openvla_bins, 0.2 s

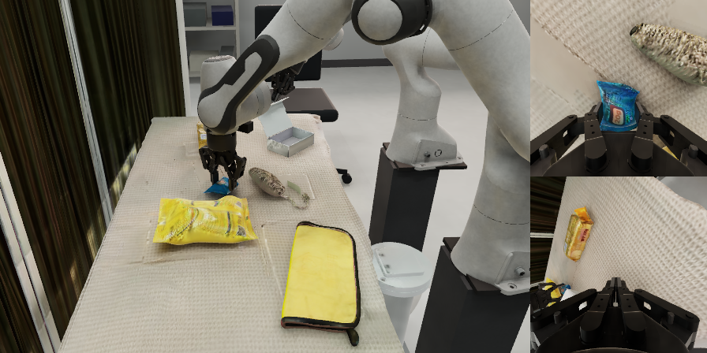R 34 -267 1541, -43 90 -3, 51 27 81, 1. L -110 14 1205, -1 86 50, 85 27 -45, 46. Camera 641, 0 -87 -50

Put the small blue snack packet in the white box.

128 128 128 128 128 128 0 129 106 117 128 128 128 138
